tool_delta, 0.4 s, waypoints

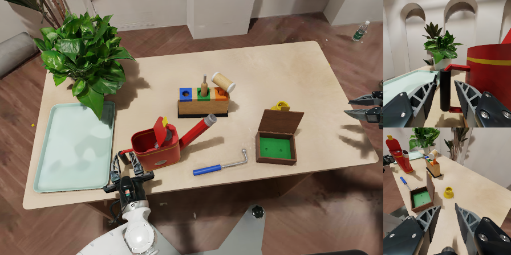R 477 626 410, -66 64 40, 53 1 85, 30. L -212 735 303, -31 0 95, 95 -1 31, 35. Camera 817, 0 88 48, 100 0 0

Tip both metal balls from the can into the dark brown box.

R500500500500500500501 L500500500500500500496
